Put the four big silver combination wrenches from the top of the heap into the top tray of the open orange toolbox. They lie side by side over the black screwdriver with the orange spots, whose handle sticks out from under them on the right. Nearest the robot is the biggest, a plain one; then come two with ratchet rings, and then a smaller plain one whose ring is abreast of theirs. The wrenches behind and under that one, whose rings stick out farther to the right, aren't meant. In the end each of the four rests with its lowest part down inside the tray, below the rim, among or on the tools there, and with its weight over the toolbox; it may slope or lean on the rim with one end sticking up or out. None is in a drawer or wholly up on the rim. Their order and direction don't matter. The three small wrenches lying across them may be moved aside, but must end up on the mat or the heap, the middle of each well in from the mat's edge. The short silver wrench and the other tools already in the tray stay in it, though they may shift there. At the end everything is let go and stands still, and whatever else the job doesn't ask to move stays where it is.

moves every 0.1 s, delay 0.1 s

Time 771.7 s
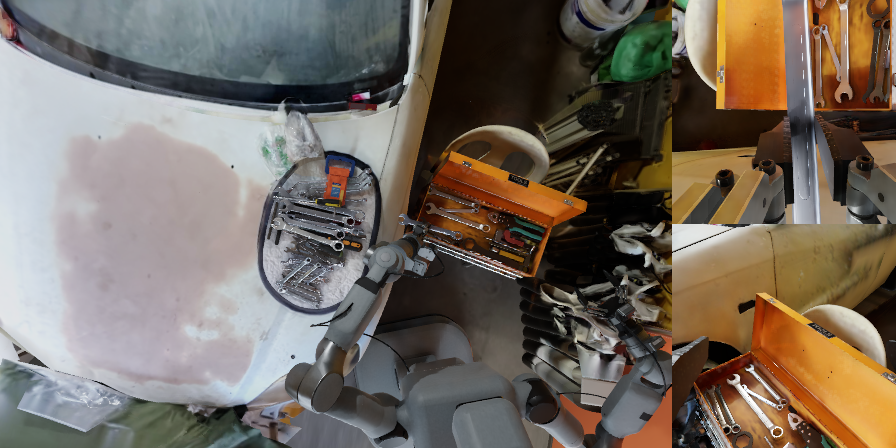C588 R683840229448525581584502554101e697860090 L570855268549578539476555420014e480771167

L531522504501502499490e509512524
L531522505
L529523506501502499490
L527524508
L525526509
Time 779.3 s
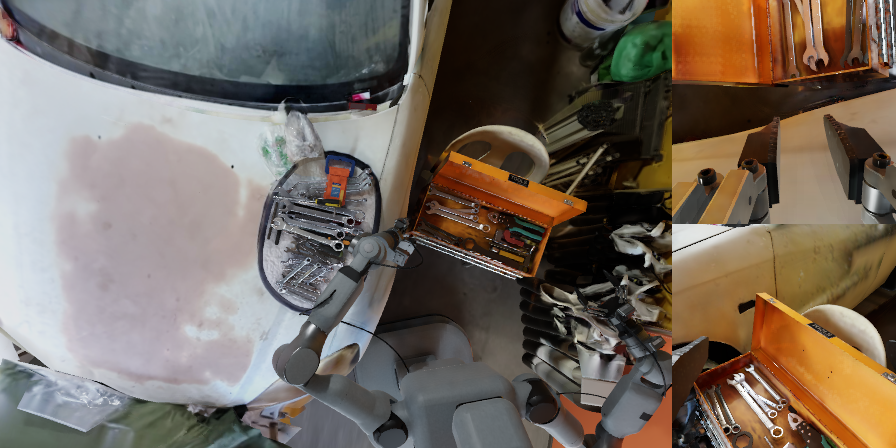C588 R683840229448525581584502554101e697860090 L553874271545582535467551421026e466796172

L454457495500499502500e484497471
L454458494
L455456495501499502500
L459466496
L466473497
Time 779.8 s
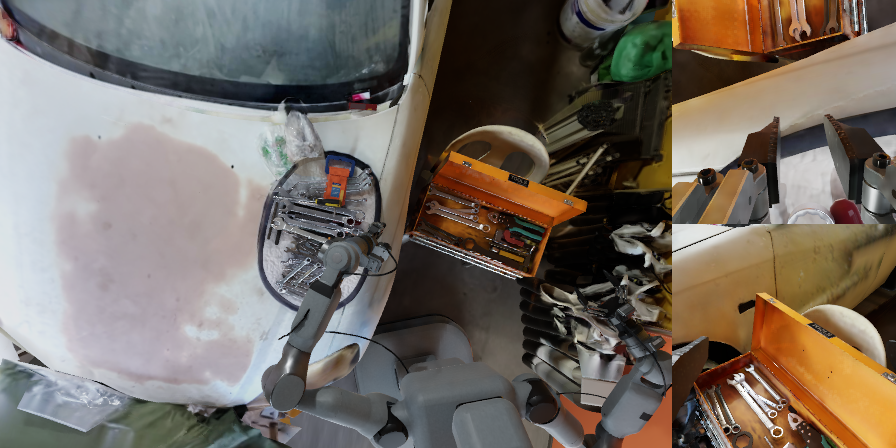C588 R683840229448525581584502554101e697860090 L531855267541585534465549420026e460794159

L467479496500500501500
L478485498
L477487499
L470489496
L463487497
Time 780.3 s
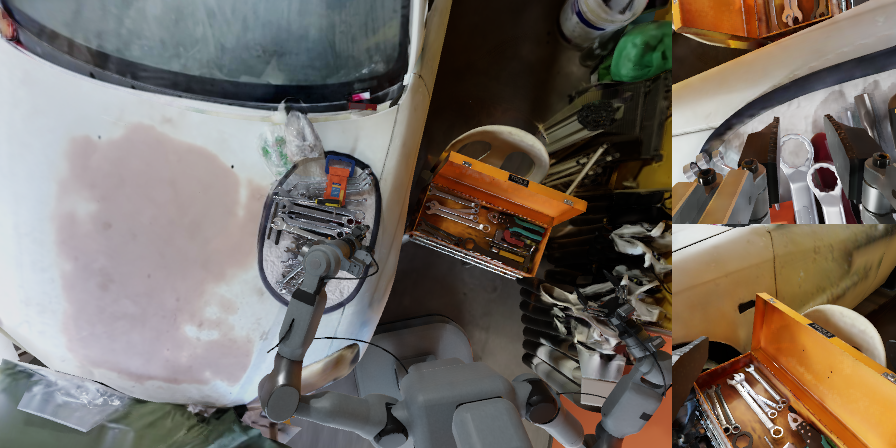C588 R683840229448525581584502554101e697860090 L517847264540585533463548420026e457793153

L464491496500499500500
L463495496e497498487
L462497496e497497488
L460500496
L461503496
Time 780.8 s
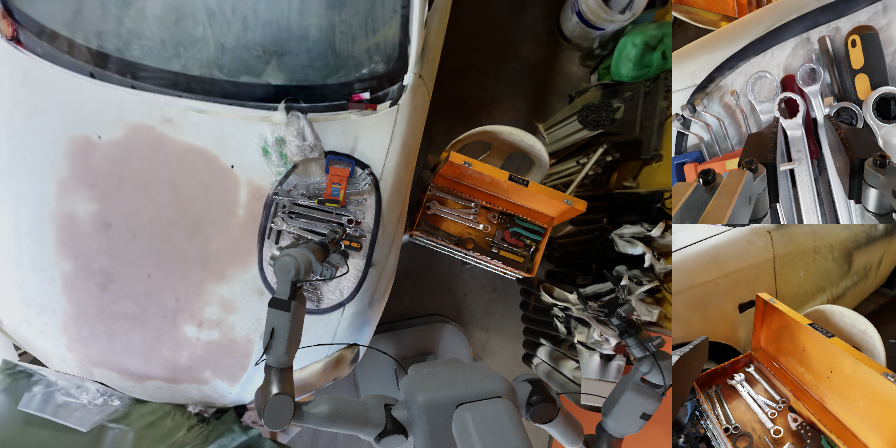C588 R683840229448525581584502554101e697860090 L499844262540586533463548420026e455794148

L463505496
L463508496
L464508496e498500493
L467508496e499498494
L476504498
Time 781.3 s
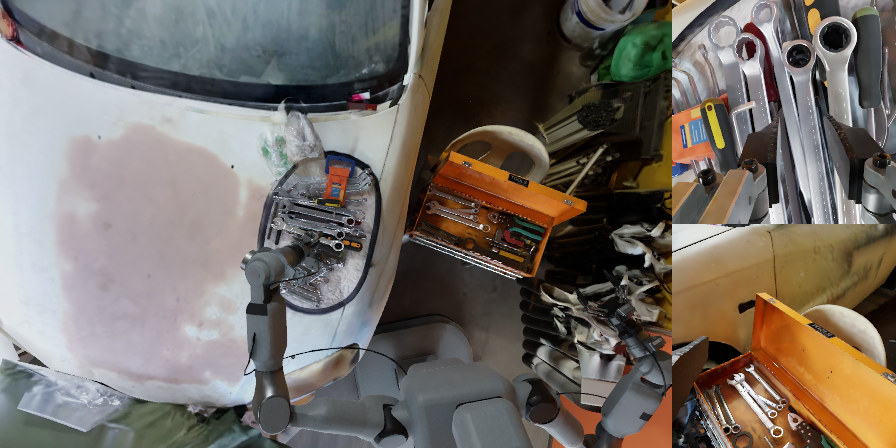C588 R683840229448525581584502554101e697860090 L482847259540585533463548420026e453796144

L481503498
L483503498
L484504498
L487504498
L489503498
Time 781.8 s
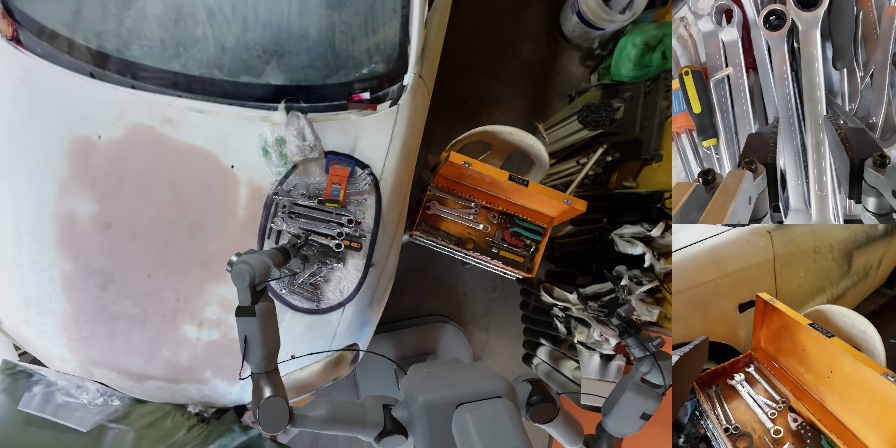C588 R683840229448525581584502554101e697860090 L473849258540585534463548420026e453797144

L491503499e502494498
L493502499e502493498
L493501499
L494499500
L494500500
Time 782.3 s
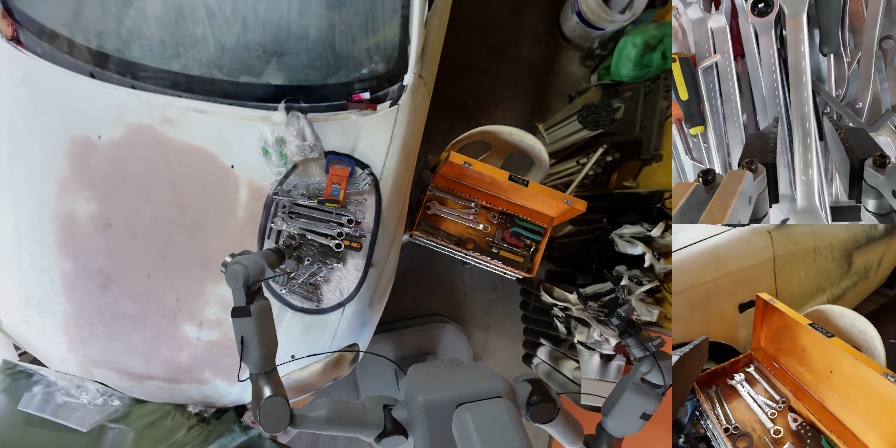C588 R683840229448525581584502554101e697860090 L470850257540586533464548420026e453796143

L495501500
L497502499
hold
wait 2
L503509503
L506516505
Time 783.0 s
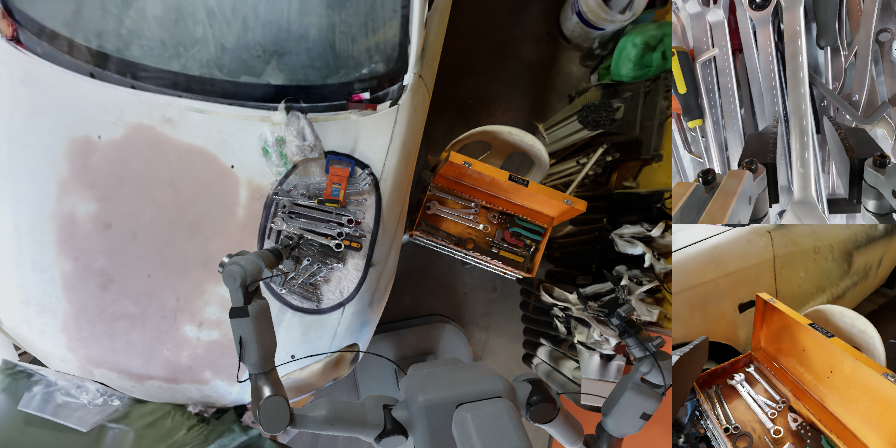C588 R683840229448525581584502554101e697860090 L468850258540585534464548420026e453796144

L508519505
L508515504499499500500
L505508502
L505506502
L504506503
